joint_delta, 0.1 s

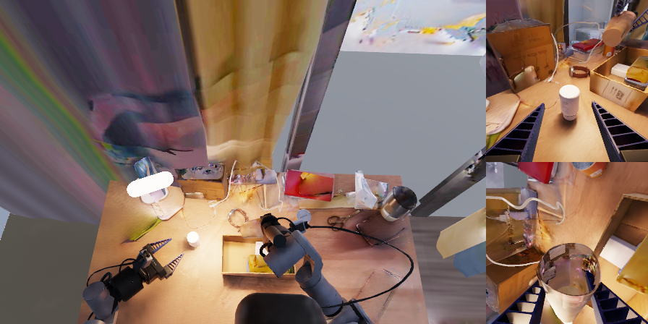R joints -34 -11 28 -114 -9 96 24, 426 -28 165, 52 12 -84, -80 -28 -53, 51. L joints 7 46 -7 -76 148 51 -150, 362 278 112, 69 -69 -19, -71 -71 0, 67. Camera 72 35 1328, 46 1 -89, 3 -100 0

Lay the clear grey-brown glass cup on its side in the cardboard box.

R488497515525432482603460 L500500500500500500500501
